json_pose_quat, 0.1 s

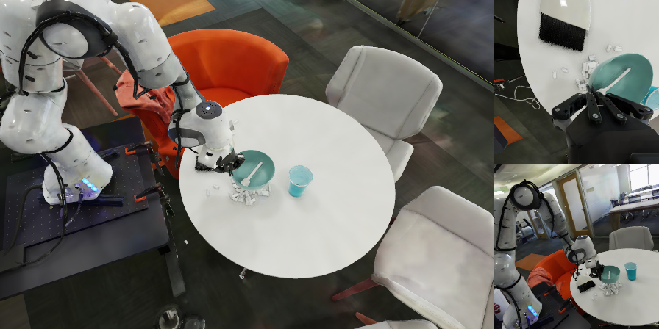R 467 -133 136, 14 -1 -99, 98 -12 14, 4. Camera 296 -700 1062, 22 52 -83, 93 -36 2
{"arm": {"position": [0.467, -0.133, 0.136], "rotation": [0.050, 0.747, 0.661, 0.050], "gripper": 0.004}}

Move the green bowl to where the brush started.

{"arm": {"position": [0.465, -0.168, 0.148], "rotation": [0.063, 0.732, 0.676, 0.059], "gripper": 0.000}}
